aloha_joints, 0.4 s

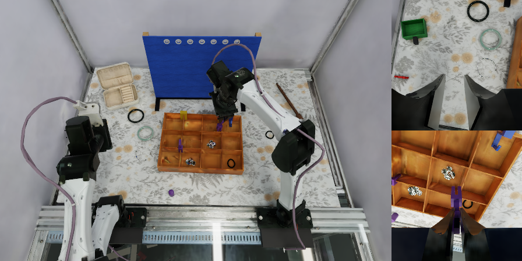R joints 34 114 112 -74 3 20, 331 -72 183, 25 12 -96, 24 -97 -6, 8. L joints 7 41 50 -45 0 1, 228 342 229, 80 13 -58, 14 -99 -2, 29. Camera -176 25 981, 50 0 -87, 0 -100 0
[0.123, 0.720, 0.874, -0.785, 0.003, 0.016, 0.31, 0.602, 1.983, 1.959, -1.286, 0.048, 0.352, 0.08]

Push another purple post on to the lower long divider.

[0.137, 0.718, 0.871, -0.783, 0.007, 0.012, 0.31, 0.612, 1.940, 1.785, -1.237, 0.155, 0.629, 0.00]
